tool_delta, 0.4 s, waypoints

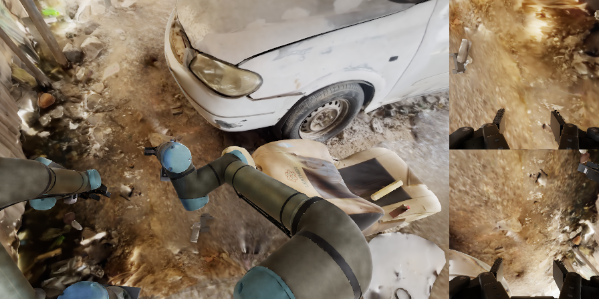R -228 703 563, -36 69 63, -93 -31 -19, 64. L -566 1019 537, 40 91 8, -91 41 -8, 58. Camera 1171, 0 78 63, 100 0 0

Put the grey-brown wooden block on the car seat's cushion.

R572635489479499497501 L500500500500500500499
